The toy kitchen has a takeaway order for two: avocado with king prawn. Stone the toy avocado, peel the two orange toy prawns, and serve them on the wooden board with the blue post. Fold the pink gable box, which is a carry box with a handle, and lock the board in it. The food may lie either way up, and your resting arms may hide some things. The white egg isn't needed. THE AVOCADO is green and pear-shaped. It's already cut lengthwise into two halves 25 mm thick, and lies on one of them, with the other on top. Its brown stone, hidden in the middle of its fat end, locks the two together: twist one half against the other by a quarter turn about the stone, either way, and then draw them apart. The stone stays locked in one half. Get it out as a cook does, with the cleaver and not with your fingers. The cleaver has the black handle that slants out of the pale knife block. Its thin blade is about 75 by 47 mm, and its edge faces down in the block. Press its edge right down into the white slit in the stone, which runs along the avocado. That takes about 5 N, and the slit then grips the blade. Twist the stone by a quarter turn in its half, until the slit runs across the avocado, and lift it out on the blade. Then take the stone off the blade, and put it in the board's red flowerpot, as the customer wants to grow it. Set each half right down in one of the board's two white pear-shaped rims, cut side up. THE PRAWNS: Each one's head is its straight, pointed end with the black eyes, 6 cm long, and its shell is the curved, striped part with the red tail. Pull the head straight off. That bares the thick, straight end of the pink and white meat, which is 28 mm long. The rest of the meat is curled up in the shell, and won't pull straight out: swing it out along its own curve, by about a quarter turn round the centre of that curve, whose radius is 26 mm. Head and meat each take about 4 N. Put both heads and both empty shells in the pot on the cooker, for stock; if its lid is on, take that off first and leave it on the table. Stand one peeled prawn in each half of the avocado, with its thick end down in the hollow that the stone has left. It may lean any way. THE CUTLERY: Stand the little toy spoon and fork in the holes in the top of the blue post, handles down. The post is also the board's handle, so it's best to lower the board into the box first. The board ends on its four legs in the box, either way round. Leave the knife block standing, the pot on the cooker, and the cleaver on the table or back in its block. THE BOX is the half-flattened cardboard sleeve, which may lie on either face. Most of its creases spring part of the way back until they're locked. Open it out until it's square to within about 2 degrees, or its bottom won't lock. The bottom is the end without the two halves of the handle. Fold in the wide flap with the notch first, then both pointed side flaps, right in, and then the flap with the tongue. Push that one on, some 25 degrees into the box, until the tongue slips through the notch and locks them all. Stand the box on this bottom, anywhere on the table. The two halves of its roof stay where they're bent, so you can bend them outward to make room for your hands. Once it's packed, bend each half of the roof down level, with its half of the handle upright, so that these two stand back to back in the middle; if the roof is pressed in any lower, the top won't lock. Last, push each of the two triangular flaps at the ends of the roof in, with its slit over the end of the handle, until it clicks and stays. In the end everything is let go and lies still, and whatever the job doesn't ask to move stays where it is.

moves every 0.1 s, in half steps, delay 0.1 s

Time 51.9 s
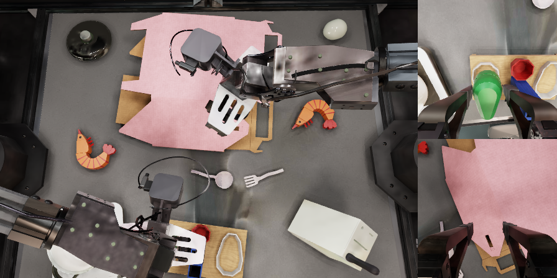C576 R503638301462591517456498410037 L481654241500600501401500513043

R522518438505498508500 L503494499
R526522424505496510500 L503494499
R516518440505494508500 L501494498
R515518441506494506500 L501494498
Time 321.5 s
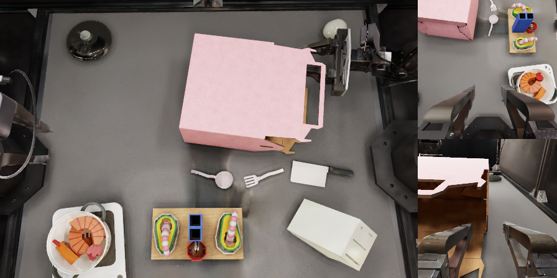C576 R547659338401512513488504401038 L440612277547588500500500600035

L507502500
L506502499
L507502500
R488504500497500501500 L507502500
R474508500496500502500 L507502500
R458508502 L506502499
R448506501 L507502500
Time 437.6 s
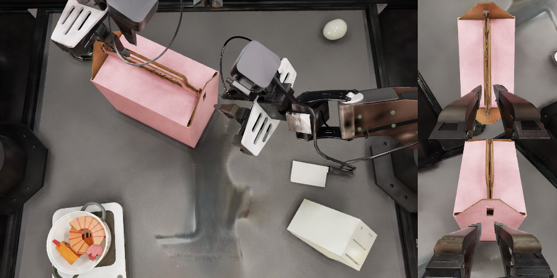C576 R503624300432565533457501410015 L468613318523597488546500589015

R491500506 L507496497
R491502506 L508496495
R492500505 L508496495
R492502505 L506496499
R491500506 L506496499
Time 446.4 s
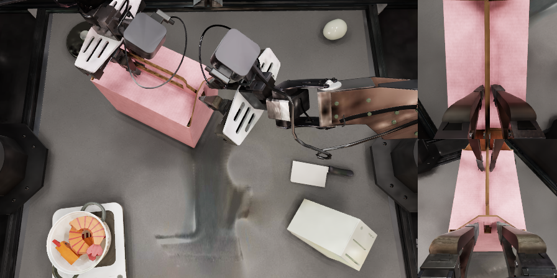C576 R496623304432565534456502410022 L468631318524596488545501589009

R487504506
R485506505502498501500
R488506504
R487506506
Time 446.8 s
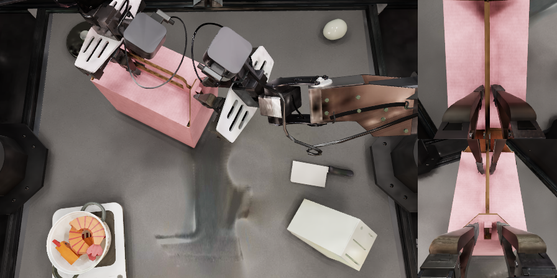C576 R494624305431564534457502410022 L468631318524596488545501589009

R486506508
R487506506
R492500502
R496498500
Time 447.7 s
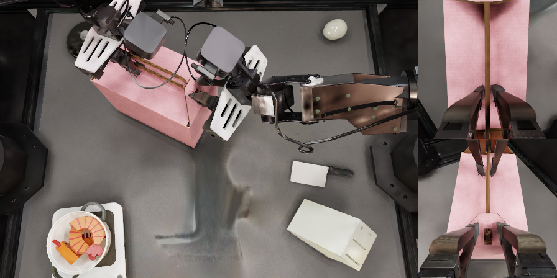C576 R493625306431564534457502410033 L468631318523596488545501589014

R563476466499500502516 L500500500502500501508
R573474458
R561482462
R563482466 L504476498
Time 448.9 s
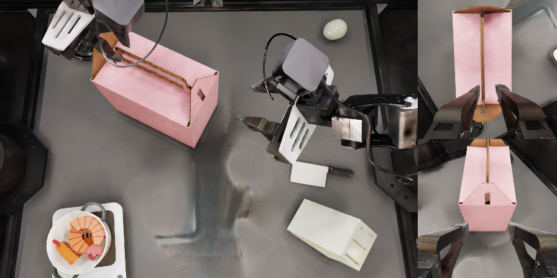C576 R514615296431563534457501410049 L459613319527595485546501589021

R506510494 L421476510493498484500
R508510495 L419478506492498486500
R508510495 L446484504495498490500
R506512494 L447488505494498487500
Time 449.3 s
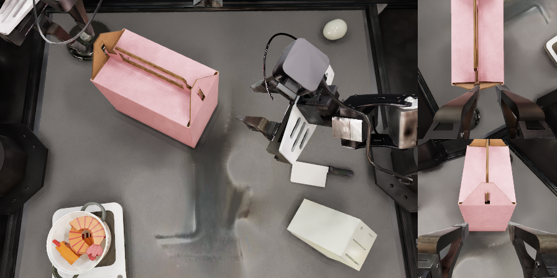C576 R514615296431563534457501410049 L447611321534592483545500589021

R505512496 L439490504492502483500
R508510495 L422488513488498481500
R505510496 L444490510491496488500
R506510494 L454504514488498478500
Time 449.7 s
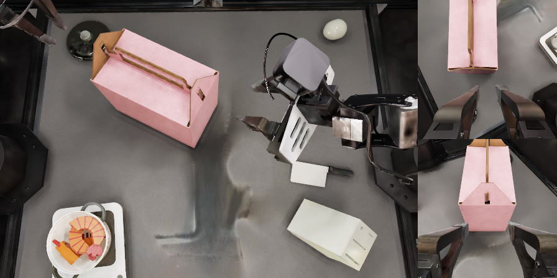C576 R514615296431563534457501410049 L436609323543588479545500589021

R506510494 L452514520482502468500
R506512494 L477534530478496460500
R506512494 L513550532477494462500
R505510496 L531542519484498473500
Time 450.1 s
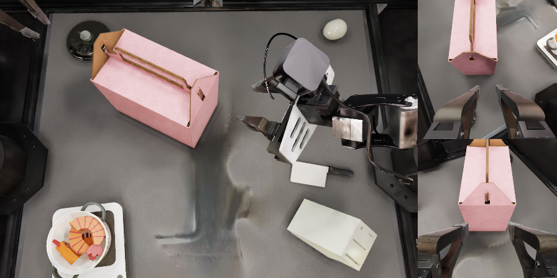C576 R514615296431563534457501410049 L432615328558576471545500589021

R506512494 L537534513489500479500
R505510496 L540528508490500482500
R506512494 L539528505491500485500
R506512494 L537522502493502489500
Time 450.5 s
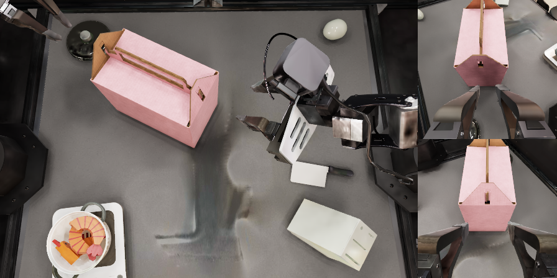C576 R514615296431563534457501410049 L438621331566568467544500590021

R505510496 L531514500496502491500
R506512494 L526508495497502493500
R505510496 L523504493
R508510495 L522504490
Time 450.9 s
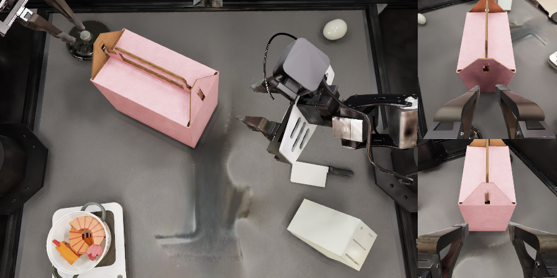C576 R514615296431563534457501410049 L442623331567566467544500590021

R505510496 L522502490
R508512495 L522502488495500497500
R506512494 L522500490
R506510494 L517500492
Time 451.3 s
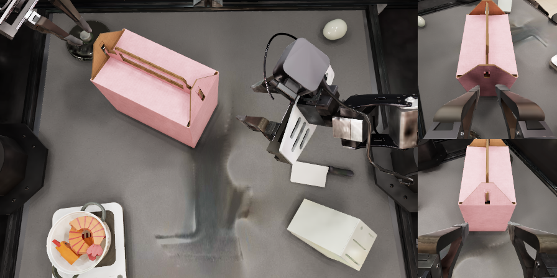C576 R514615296431563534457501410049 L445623330568565466544500590021

R505510496 L511500493
R505510496 L506502494
R505510496 L505500496
R505510496 L506498494
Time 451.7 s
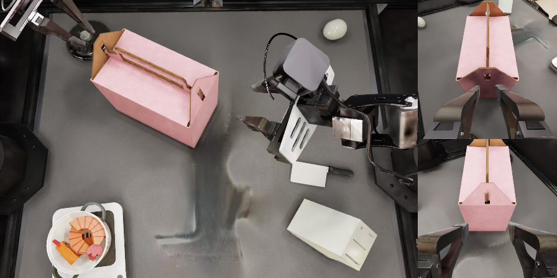C576 R514615296431563534457501410049 L445623330568565466544500590021

R505510496 L506498494
R505510496 L506500494
R505508496 L506498494
R504504498 L505498496
L506498494
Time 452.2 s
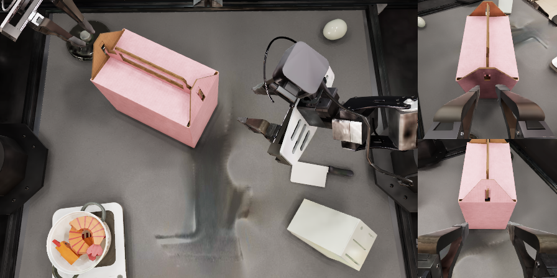C576 R515617295431564534457502410049 L445623330568565466544500590021

L505498496
L505498496
L505498496
L505498496
L516494489499502497500
L529488483502502497500
L533492481
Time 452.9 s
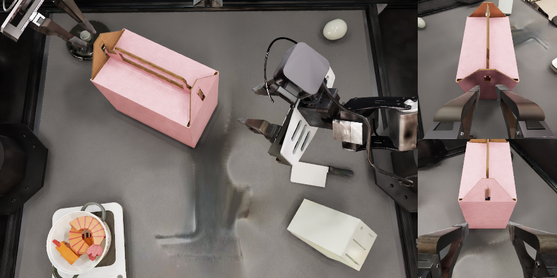C576 R515617295431564534457501410049 L447623329568564466545500590021

L532492482
L527496484
L523496486
L516496489
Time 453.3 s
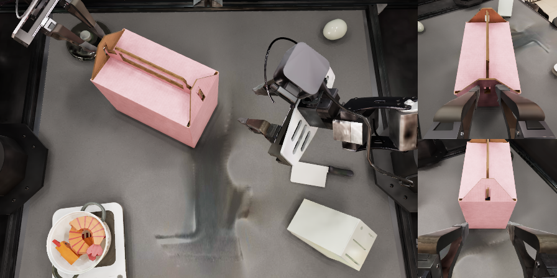C576 R515617295431564534457501410049 L452623326568565466545499589021

L515498491
L514502492
L515502491
L515504491
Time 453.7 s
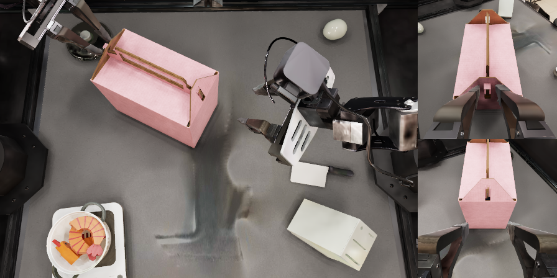C576 R515616295431564534457501410049 L454624325569565467545499589021

L515506491497500501500
L514506490
L509502494
L506502494
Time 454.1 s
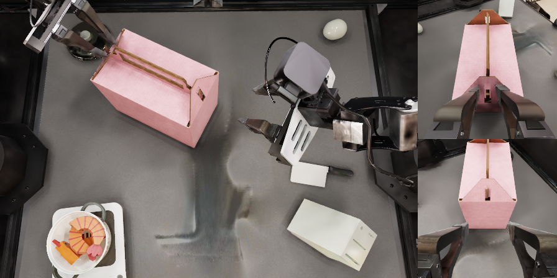C576 R515616295431564534457501410049 L455624325568565466545499589021

L505500496
L505500496
L505500496
L505500496
L505500496
L505502496
L505500496
L503500495
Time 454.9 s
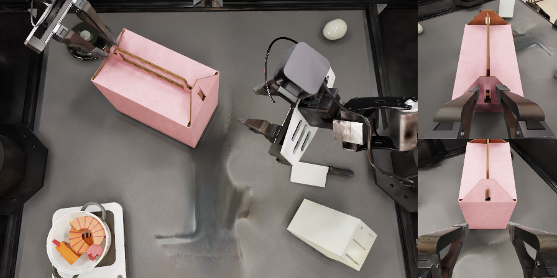C576 R515616295431564534457501410049 L455624325569564466544499590021

L502500497
L502500497
L502500497
L502500497
L502500497
L502500497
L503502495
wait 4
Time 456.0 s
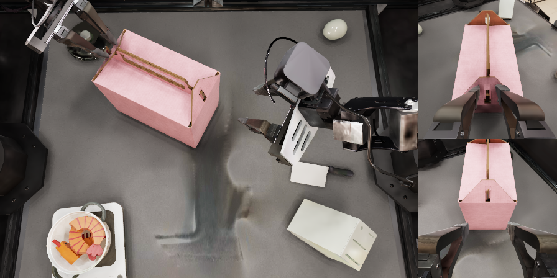C576 R515616295431564534457501410049 L456624324569564466545500590021

hold
hold
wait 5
L478490512501500498528
L458480526504500498528
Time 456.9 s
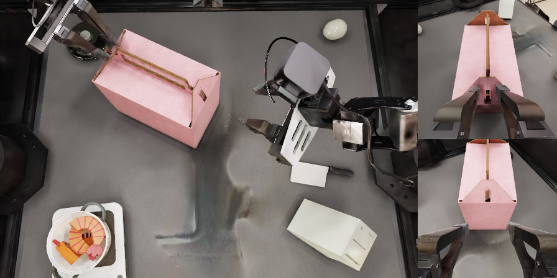C576 R515616295431564534457501410049 L455624324568564464546501589040

L437468541506498499516
L428462552506494499500
L437460545507496497500
L444464541507496497500
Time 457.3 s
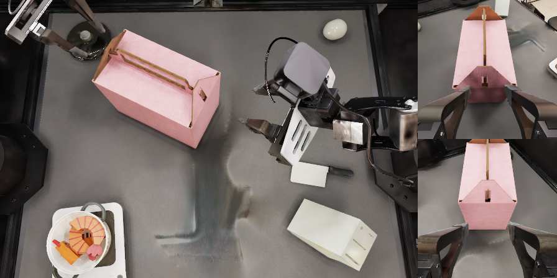C576 R515616295431564534457501410049 L446622328567564464546502589048

L452466536507496497500
L458468533505496496500
L462474531505496496500
L466478528504496498500
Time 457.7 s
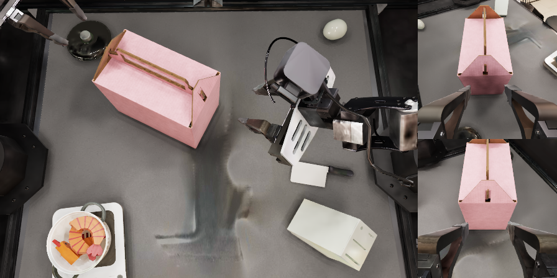C576 R515616295431564534457501410049 L440618331568564463547501588048

L471480527506496499500
L475482525506496499500
L476484523504496498500
L476484523504496498500
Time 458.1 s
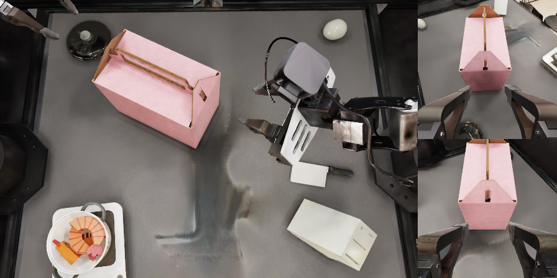C576 R515616295431564534457501410049 L437617333567564463547502588048

L474482524506496499500
L480484521506496499500
L484486518506494499500
L488490516504496498500
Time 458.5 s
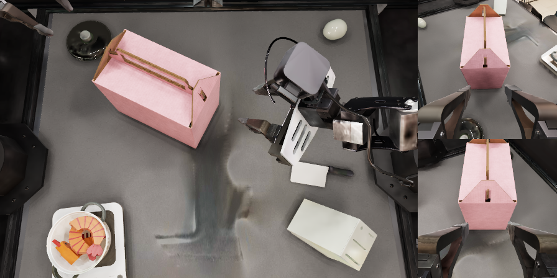C576 R515616295431564534457501410049 L436616334567564463547502588048

L488490516505496496500
L488490516504494498500
L489488517507494497500
L491488515506496499500
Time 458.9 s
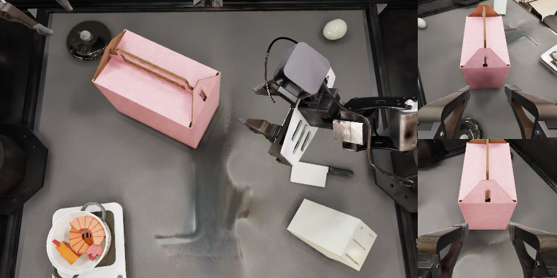C576 R515617295431564534457501410049 L435616334567564463547501588048

L491488515504494498500
L489488514504494498500
L492488514504496498500
L492488514506496499500
L489488514506494499500
L489488517506494499500
L492488514507496497500
L489488514505496496500
L489488514504496498500
L490488513504496498500
L491488515504494498500
L491488515506494499500
L491488515506494499500
L491488515506494499500
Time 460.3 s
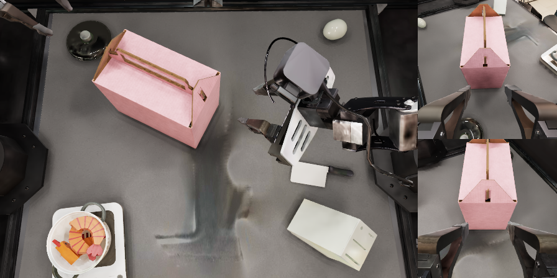C576 R515617295431564534457501410049 L435616334567564463547501588048

L490488513504496498500
L489488514504494498500
L489488514504494498500
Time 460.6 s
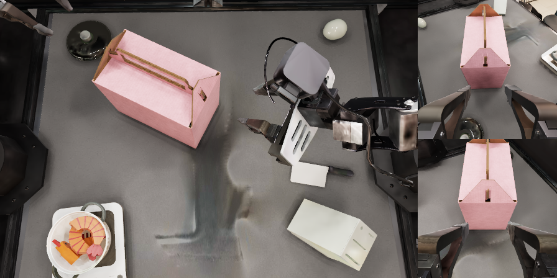C576 R515617295431564534457501410049 L435616334567564463547501588048

done
